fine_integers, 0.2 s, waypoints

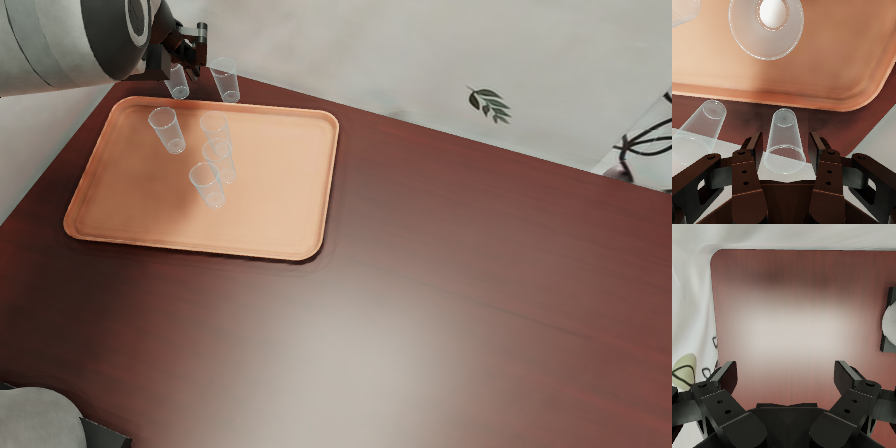R 328 -309 316, 0 0 -100, -100 -1 0, 85. L 462 400 40, 32 13 -94, -36 93 0, 42. Camera 89 29 494, 45 18 -88, 35 -94 -1
32776,-30854,31644,-22316,22061,6,8492,46234,39967,3961,-5151,27445,914,4172

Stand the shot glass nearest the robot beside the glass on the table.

32776,-30854,31643,-22317,22061,6,8494,43509,38873,8039,-5071,27447,928,4171
